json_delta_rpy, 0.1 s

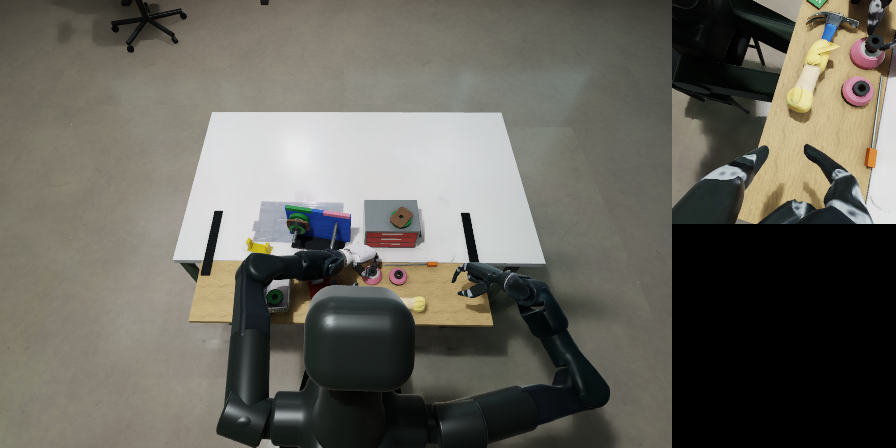R 387 -305 176, -17 48 -86, 95 30 -3, 32, tips 8 91 174, 9 141 189, -5 90 119, -23 94 124, -42 95 121. L 491 -65 50, -22 -27 -94, 78 -62 -1, 28, tips -14 110 164, -14 163 173, 1 110 113, 22 112 112, 38 116 113. Camera -89 12 1257, 53 4 -85, 4 -100 -1

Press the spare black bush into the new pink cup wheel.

{"right": {"grip": 0.41}, "left": {"position": {"x": 1.3, "y": -0.2, "z": -1.9}, "grip": 0.00}}
